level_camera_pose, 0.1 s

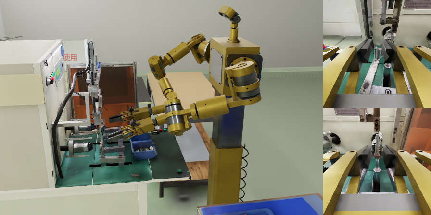R -295 767 1892, -98 18 -12, -13 0 99, 22. L -255 745 1589, -93 26 -24, -25 0 97, 22. Camera 917, 0 34 94, 100 0 0
R426692723402518488487500599022 L436686647407526476475500597022

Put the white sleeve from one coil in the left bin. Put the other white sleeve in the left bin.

R426692723402518488487500599023 L438691654403520483483500599023
